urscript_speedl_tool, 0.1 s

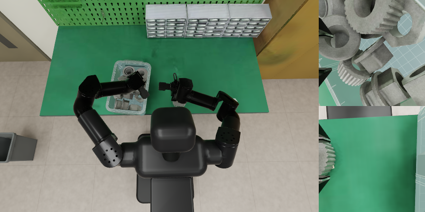R 94 1171 463, -15 99 0, 7 1 100, 54. L -242 1093 525, -50 83 23, -65 -19 -74, 49. Camera 1261, -1 95 32, 100 1 0

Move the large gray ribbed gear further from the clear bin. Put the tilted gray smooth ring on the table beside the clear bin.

speedl(in_tool([-0.012, -0.004, 0.000, 0.00, 0.00, 0.00]), a=5) # right
rq_move(129) # right
speedl(in_tool([0.007, 0.001, 0.010, 0.00, 0.00, 0.00]), a=5) # left
rq_move(137) # left
